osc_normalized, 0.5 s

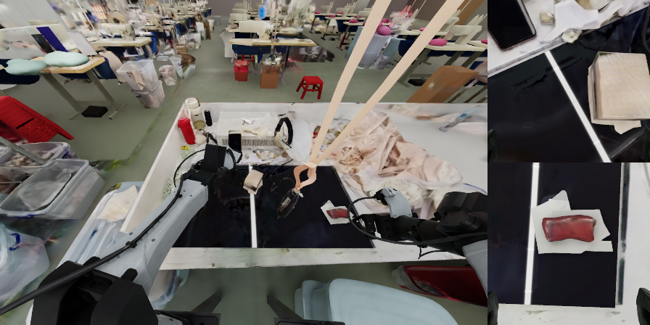R 296 -390 170, 45 2 -89, 12 -99 4, 98. L 471 77 153, 63 -28 -73, -41 -91 0, 98. Camera 144 22 629, 63 2 -78, 5 -100 1

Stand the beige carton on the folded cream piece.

[0.000, 0.000, 0.000, 0.000, 0.000, 0.000, -1.00, 0.000, -0.002, 0.004, -0.001, -0.003, 0.000, -1.00]
